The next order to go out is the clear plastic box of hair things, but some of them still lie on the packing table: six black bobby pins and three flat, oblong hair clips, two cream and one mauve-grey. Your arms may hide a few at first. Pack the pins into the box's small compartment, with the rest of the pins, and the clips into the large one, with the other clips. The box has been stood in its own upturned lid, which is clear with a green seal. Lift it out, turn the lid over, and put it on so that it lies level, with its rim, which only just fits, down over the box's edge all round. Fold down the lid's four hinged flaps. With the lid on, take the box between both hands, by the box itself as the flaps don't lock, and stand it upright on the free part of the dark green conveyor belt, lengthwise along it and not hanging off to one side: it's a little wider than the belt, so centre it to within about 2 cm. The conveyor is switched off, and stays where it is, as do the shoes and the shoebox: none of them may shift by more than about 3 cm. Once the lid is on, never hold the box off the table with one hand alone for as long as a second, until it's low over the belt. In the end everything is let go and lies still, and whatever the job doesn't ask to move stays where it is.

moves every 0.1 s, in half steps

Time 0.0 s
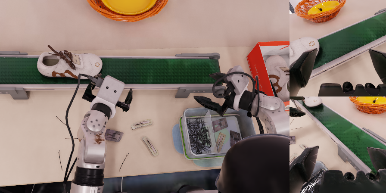C564 R563681349424542550557505582082e607666283 L505683351529538588592516463082e490671267

R513502495 L506500492495506503500
R526504487500502498500 L511500485489512507500
R561508472499504494487 L525502469479526516500
R587506459498504492487 L536504456471538522500
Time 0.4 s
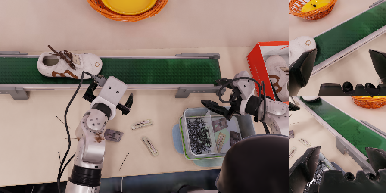C564 R571684345427546550559505581073e610665278 L507683347534547581586520453082e487668268

R607506450498506492481 L542514448461546526500
R612502447499506494487 L545524443455550526500
R618502445500506494482 L540540446453550526482
R621500447500506492487 L534552448452550529482
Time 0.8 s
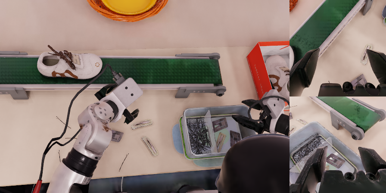C564 R591687334432552551562504579049e618661266 L515686339545571554563518424070e480660275

R621504448500508492483 L525566452452548529474
R622504450500508492488 L518574456452546531482
R605502459500508494487 L510570465460540529481
R592502464500506494492 L505560470467534525488
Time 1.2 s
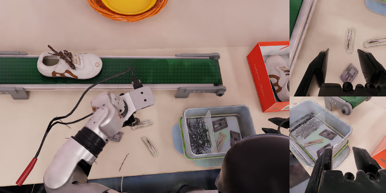C564 R610689325436556553565502576030e621657258 L519696332543588521536504407042e480654284

R564500475501506496494 L501542479477522516490
R547500482499504496500 L499528488485514512495
R528498489 L495512497493506506500
R519500493 L497502503
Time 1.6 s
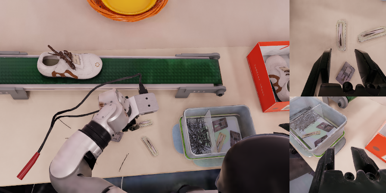C564 R616689323437557553565501576026e622656258 L520701328539592508527497404035e482653287

R511498495 L495498505
R510498498 L494496508
R510498498 L494496508
R510498498 L494496508
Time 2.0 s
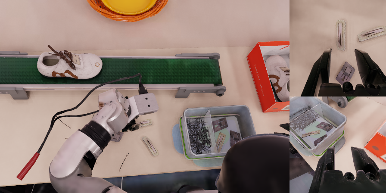C564 R617689323437557553565501576026e622656258 L520701328538592508526497404035e482653287

R507500496 L496496507
R505500497 L498496507
L499496504
hold
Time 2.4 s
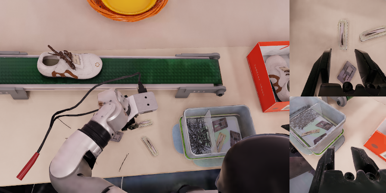C564 R618689322438558554566501575026e622655257 L519701329538592509527498404035e482653288

hold
hold
L509512502
L517524502500502500500
L526536504
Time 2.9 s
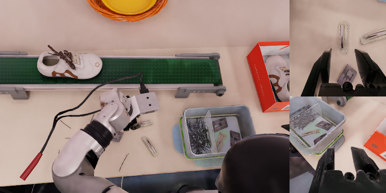C564 R618689322438557554566501575026e622655257 L522703330539592509527498404035e484655288

L528540503500504502500
L521536501
L513530501
L509524502
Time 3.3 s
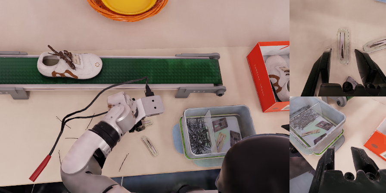C564 R618689322438557554566501575026e622655257 L525708330538592509526498403035e487657289

L508524500
L506520499
L505516497
L502514493
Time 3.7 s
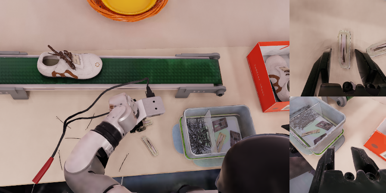C564 R618689322438557554566501575026e622655257 L526711331538592509526499403035e488658290

L502514491
L502512491498502500465
L502512491498500500465
L503510489496500499480
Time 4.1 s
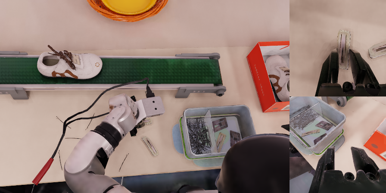C564 R618689322438557554566501575026e622655257 L526711331538592510526500403016e488658289

L503510487496500499485
L503510487496500499485
L503510487494502501485
L503510487
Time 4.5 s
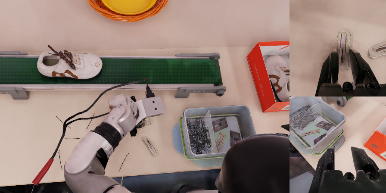C564 R618689322438557554566501575026e622655257 L526711331538592511526500403016e488659289

L503510487
L503510489
L501510489
L501510489
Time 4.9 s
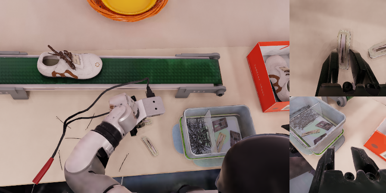C564 R618689322438557554566501575026e622655257 L526711331538592510525500403016e488658290

L503510489
L501510489
L501510489
L501510489
L501510489
L501496489
L501482489
L524448488499500490490
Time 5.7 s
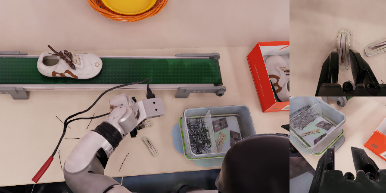C564 R618689322438557554566501575026e622655257 L525710330537593508525498403016e488658290

L545418497507498478490
L576390499512498466490
L590382496511498462490
L614404494511498462490
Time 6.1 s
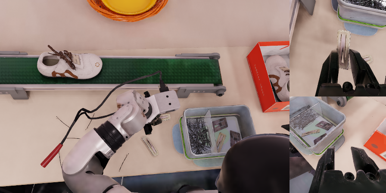C564 R618689322438557554566501575026e622655257 L538693329553584513526498403016e489658290

L632430493511498462490
L641468493507496478490
L635488496505494495490
L635506494501496506490
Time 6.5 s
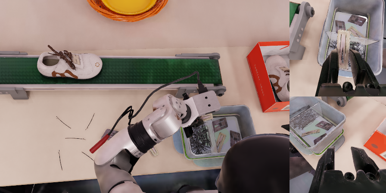C564 R618689322438557554566501575026e622655257 L562686326566574515525497403016e503662295

L629518496501494510490
L613528496501494510490
L598534498502496510490
L557554506504496509490
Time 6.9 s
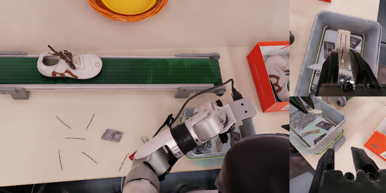C564 R618689322438557554566501575026e622655257 L586691324562577515528496404016e524662295

L533568506506498507490
L510560508505498503490
L511538501
L509514502506504499514
